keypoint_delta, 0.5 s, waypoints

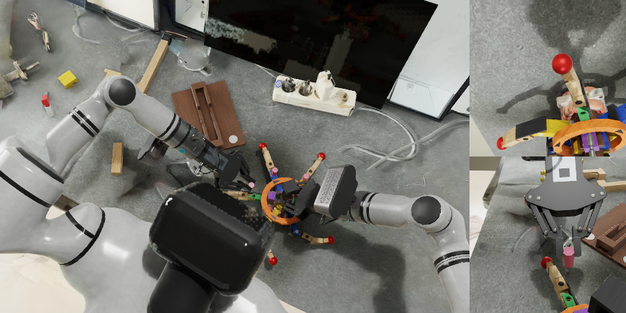R 115 910 276, -63 71 32, 45 0 90, 26. L 27 874 294, 72 60 -33, 45 -5 89, 11. Camera 1013, 0 93 38, 100 0 0

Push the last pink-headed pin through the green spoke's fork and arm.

R500500500512500523489500477 L503526503506482481517479501
